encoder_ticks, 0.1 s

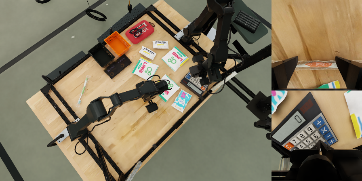R joints 56 96 54 -48 -1 86, -225 -314 39, 1 -2 -100, 87 -50 1, 0. L joints -15 133 101 -59 0 1, -117 43 17, 1 1 -100, 96 -29 1, 77. Camera -198 199 888, 18 -17 -97, -67 -74 0
2688,3137,2661,1500,2038,3028,0,1873,3566,3196,1380,2044,2062,77

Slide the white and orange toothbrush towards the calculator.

2688,3137,2661,1500,2038,3028,0,1868,3638,3328,1320,2045,1982,78
